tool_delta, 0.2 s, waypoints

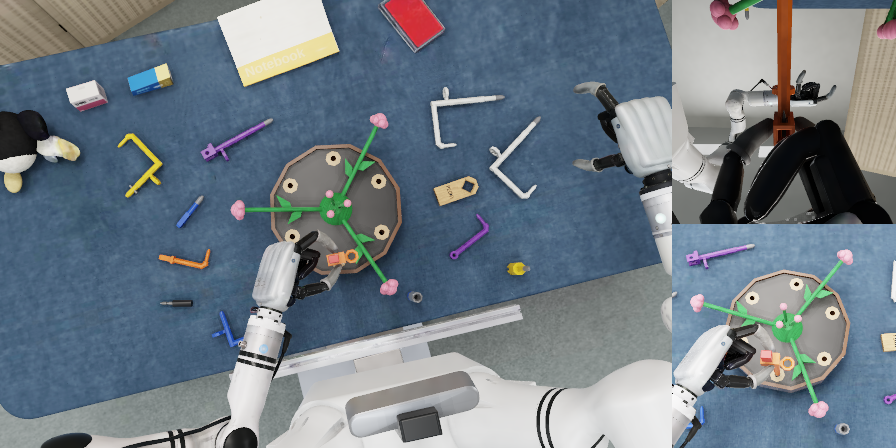R 384 758 226, -65 73 22, -16 -42 89, 100, tips -28 71 139, -35 165 137, -30 83 79, -44 83 63, -60 81 54. L 4 812 25, 98 1 22, -22 1 98, 17, tips 16 99 118, 42 116 138, 32 81 77, 43 81 61, 56 86 48. Camera 1008, 0 99 10, 100 0 0

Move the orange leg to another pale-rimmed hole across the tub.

L494501499500500500483t500500500
